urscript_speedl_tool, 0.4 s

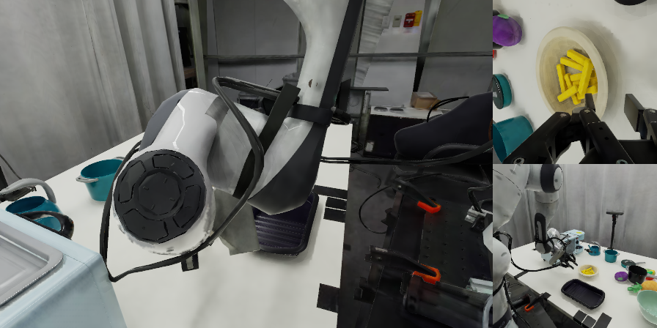R -126 349 406, -17 70 70, 17 72 -68, 36. Camera 416, -2 45 89, 100 3 0

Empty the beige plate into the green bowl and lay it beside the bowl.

speedl(in_tool([-0.015, 0.001, 0.064, 0.05, -0.01, 0.01]), a=5)
rq_move(150)
